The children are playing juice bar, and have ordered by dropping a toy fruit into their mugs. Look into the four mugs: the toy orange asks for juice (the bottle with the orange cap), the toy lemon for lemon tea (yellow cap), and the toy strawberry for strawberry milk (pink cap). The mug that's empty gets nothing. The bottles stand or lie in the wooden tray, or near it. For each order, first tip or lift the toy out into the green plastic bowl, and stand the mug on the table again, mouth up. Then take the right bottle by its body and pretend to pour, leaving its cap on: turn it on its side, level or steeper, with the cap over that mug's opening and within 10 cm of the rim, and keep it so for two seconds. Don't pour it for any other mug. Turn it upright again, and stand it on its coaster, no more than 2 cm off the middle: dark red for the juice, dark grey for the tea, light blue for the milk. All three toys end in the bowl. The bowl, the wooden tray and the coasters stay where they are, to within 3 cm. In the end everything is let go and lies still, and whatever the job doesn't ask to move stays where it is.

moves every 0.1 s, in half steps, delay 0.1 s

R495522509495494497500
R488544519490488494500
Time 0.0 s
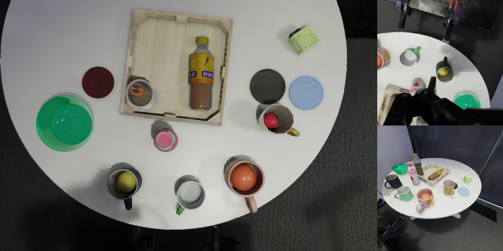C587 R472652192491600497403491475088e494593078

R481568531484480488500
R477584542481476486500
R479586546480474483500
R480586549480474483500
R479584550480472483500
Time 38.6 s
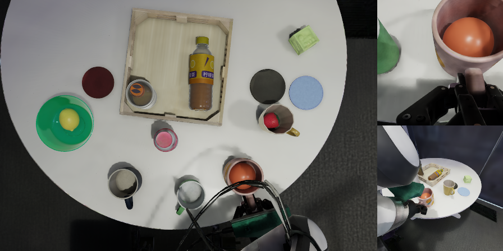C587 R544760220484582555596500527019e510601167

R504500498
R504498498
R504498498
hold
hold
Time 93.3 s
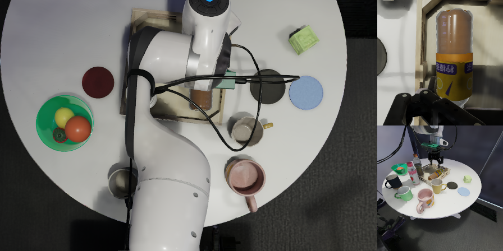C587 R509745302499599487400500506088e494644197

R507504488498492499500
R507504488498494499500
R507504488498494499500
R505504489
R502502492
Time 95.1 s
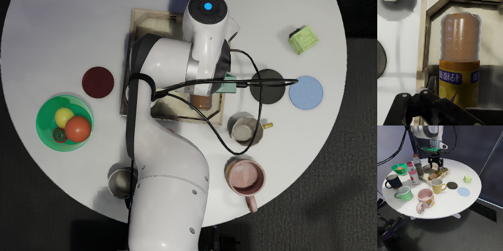C587 R511752300501599486400501503088e494645197

R502578504
R500566504
R498550508
R496540510
R495528511
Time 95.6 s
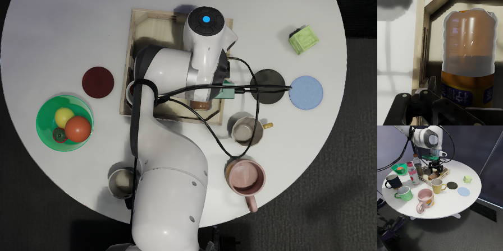C587 R512764298502599486400502502088e494650199

R494520513
R494514513
R494512513
R494512513
R497510512
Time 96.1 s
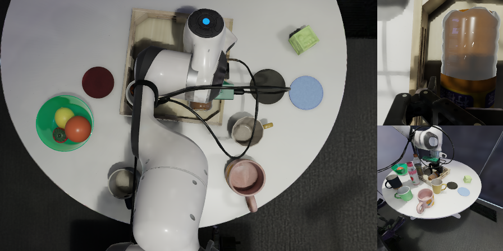C587 R512765298501599486400502502088e494652199

R498506511502500504460
R499502506501500503460
R498498503502500501460
R496496500500500500460
R497496498500500500460
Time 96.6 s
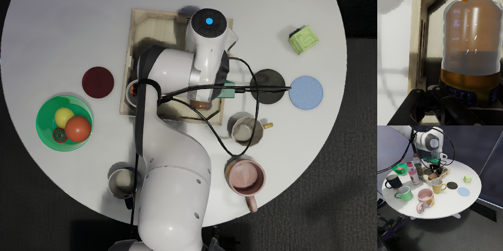C587 R512767300500599487400500502066e495654199

R496498495498500499460
R498498496498500499460
R498498496498500499460
R498498496
R498498496
R498498496
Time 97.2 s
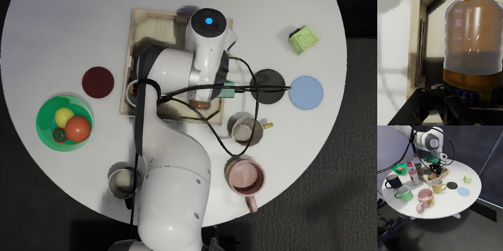C587 R512767300500599487400500502058e495654199

R500498496
R502498497
R503498495
R503484495
R503470495
R503452495
R502432497
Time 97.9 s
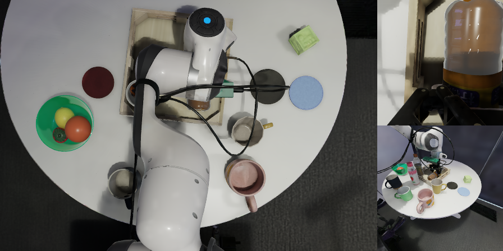C587 R511766300500599487400500502058e495654199

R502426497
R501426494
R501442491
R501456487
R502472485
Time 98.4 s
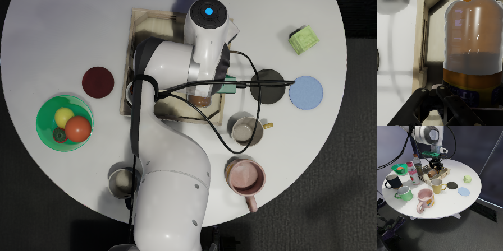C587 R511757301500599487400500502058e494649198

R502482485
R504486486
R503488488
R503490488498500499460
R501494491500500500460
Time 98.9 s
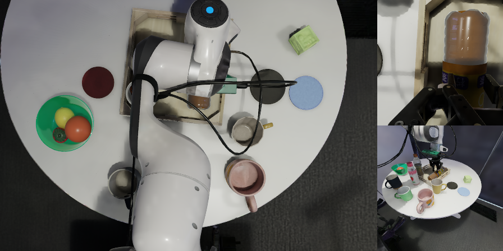C587 R511754300500599487400500503042e494647198

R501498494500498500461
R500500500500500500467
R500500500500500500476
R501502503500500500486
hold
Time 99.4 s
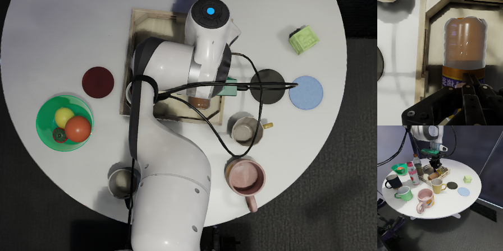C587 R511753299499599486400500503002e494645197

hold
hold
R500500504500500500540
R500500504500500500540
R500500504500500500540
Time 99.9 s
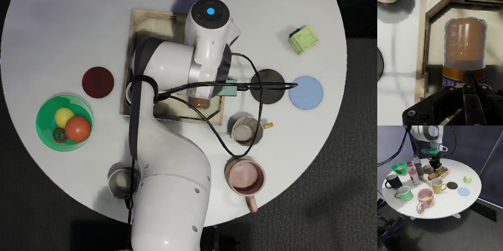C587 R511753299499599486400500503008e494645197

R500500504500500500540
R500500504500500500540
R500500504500500500540
R498500503500500500540
R498502503500500500539
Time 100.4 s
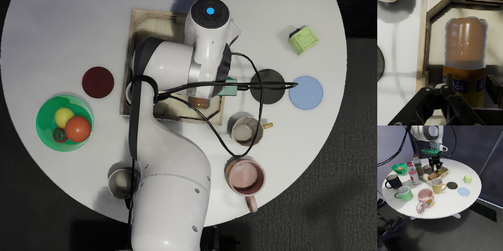C587 R511753299500599486400500503054e494645197

R499504502500500500530
R499504502500500500521
R502504501500500500512
R502504501
R502504501
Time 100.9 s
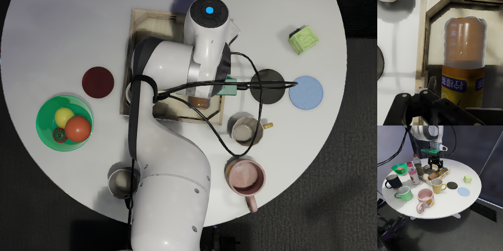C587 R511753299500599486400500502089e494645197

R502504501
R501504503
R501504503
hold
hold
hold
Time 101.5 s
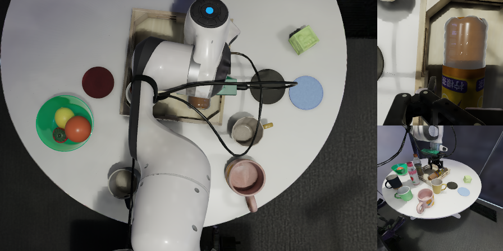C587 R511754299500599486400500502089e494645198

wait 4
R500510504
R498522511503502499500
R497538512
R497546512
R499548513
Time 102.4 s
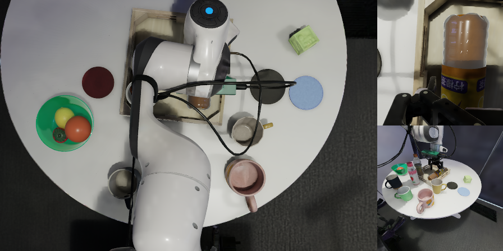C587 R511756299500599486400500502089e494647198

R502544513
R502536513
R502528513
R500522512
R500516512
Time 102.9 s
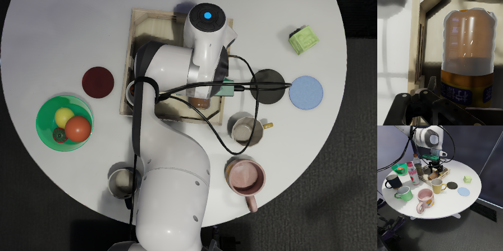C587 R511763299500599485400500503089e495653199

R500516512
R499518509
R499518509
R499514509
R501510510
